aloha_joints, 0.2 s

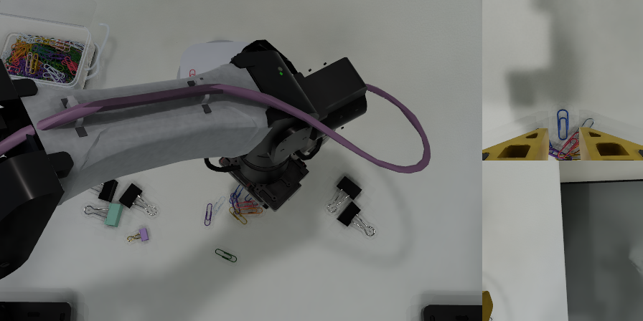R joints -13 77 97 -83 -6 -12, 277 -359 314, 46 -1 -89, 1 -100 1, 94. L joints -61 118 83 -56 0 -15, 185 -17 33, -1 1 -100, -71 -71 0, 18. Camera -3 -3 695, 31 2 -95, 1 -100 -1
[-1.056, 2.060, 1.452, -0.977, 0.003, -0.269, 0.19, -0.231, 1.349, 1.698, -1.449, -0.099, -0.215, 1.00]

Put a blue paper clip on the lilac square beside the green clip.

[-1.058, 2.066, 1.428, -0.952, 0.002, -0.271, 0.18, -0.231, 1.349, 1.698, -1.449, -0.099, -0.215, 1.00]
